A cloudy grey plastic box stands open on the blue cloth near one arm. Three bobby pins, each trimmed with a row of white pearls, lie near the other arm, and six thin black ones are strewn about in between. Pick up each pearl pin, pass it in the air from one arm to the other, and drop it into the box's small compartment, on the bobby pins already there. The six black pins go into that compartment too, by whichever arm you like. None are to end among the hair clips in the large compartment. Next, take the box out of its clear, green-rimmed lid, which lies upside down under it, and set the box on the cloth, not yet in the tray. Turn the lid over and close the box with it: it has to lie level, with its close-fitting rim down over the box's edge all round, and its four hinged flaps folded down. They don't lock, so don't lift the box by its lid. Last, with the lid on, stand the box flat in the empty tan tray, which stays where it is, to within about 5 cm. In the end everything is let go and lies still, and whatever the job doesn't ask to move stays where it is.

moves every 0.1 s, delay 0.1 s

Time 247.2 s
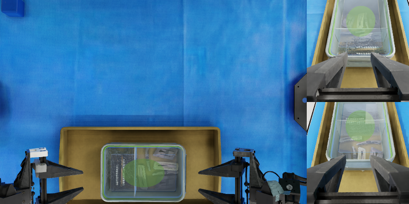C589 R526643208410543501501501600029 L465645209590543502501501400030

hold
hold
hold
hold
hold
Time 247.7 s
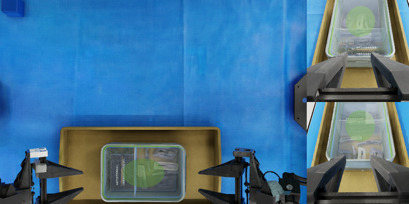C589 R526643208410543501501500600029 L465644209590543502501501400030

hold
hold
hold
hold
hold
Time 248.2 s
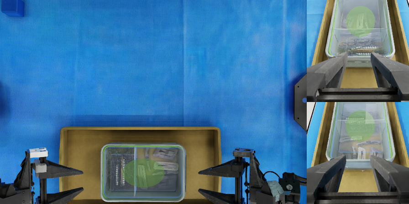C589 R526643208410543501501500600029 L465644209590543502501501400030

hold
